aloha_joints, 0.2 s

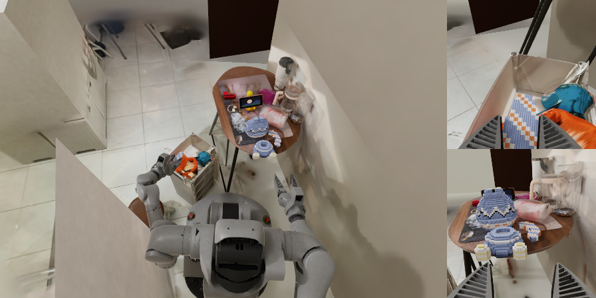R joints -138 4 12 -165 9 -29 11, 372 -244 115, 93 7 -35, 5 -100 -6, 73. L joints 78 4 -26 -106 22 33 -57, 558 335 -89, 76 -29 -58, -36 -93 0, 41. Camera -135 48 1194, 52 1 -86, 5 -100 2
[1.364, 0.071, -0.456, -1.855, 0.389, 0.584, -0.989, 0.34, -2.401, 0.075, 0.201, -2.887, 0.151, -0.500, 0.194, 0.61]

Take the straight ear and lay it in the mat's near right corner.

[1.379, -0.003, -0.489, -1.928, 0.350, 0.584, -0.961, 0.00, -2.270, 0.057, 0.244, -2.830, 0.231, -0.552, 0.266, 0.58]
